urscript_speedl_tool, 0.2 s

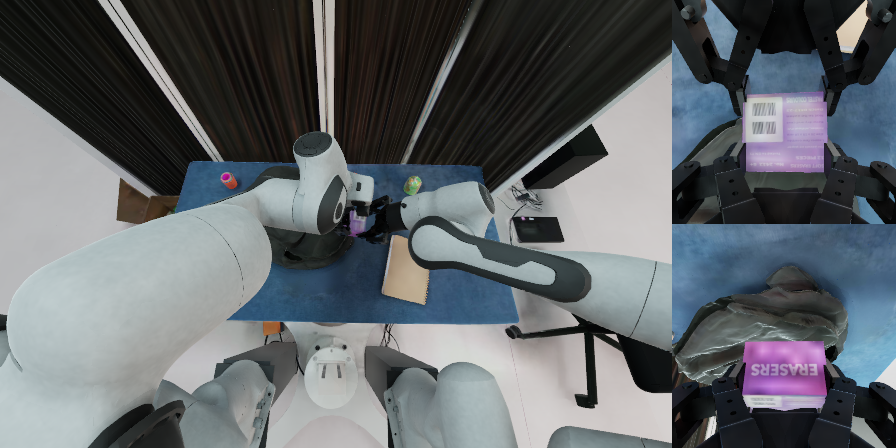R 88 683 266, -67 74 11, -16 1 -99, 57. L 48 670 272, 25 97 -5, -16 -1 -99, 58. Camera 848, 1 93 36, 100 -1 0

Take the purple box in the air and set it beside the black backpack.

speedl(in_tool([-0.002, 0.003, -0.002, 0.00, 0.00, 0.00]), a=5) # right
rq_move(116) # right
speedl(in_tool([-0.004, -0.001, -0.009, 0.00, 0.02, 0.02]), a=5) # left
rq_move(1) # left
